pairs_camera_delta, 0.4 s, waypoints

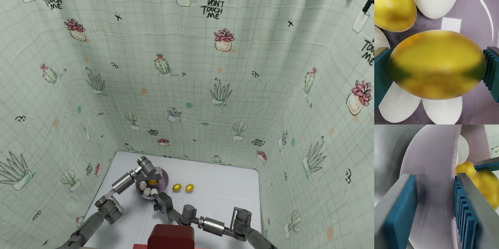R -191 440 1185, -62 -14 77, -14 -95 -28, 25. L -217 358 1241, 4 59 81, 100 -8 1, 61. Camera 1223, 1 -69 -72

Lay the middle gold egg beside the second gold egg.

R: position x=+0 y=+0 z=+0 rotation rx=+0.1 ry=+0.0 rz=+0.0 grip=-5 | L: position x=-6 y=-56 z=-58 rotation rx=+0.0 ry=+0.1 rz=-0.3 grip=-4
